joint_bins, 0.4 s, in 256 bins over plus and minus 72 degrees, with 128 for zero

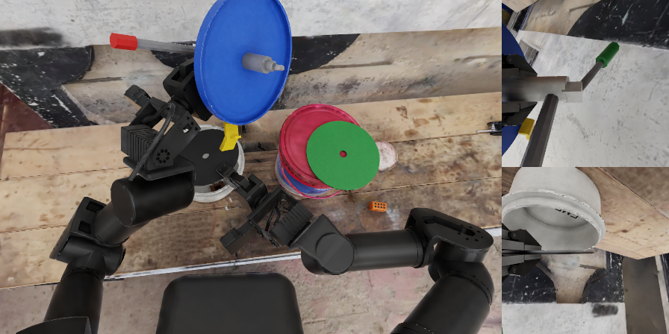R joints 124 -127 -87 -146 39 50 20, 390 16 151, 68 65 -33, 24 24 94, 5. L joints -39 16 -34 -134 138 -45 47, 515 5 416, 80 -60 4, 26 41 88, 30. Camera 151 -4 865, 33 -6 -94, -2 -100 5

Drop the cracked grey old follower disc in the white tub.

130 125 130 134 128 126 123 0 126 130 126 127 131 126 126 0
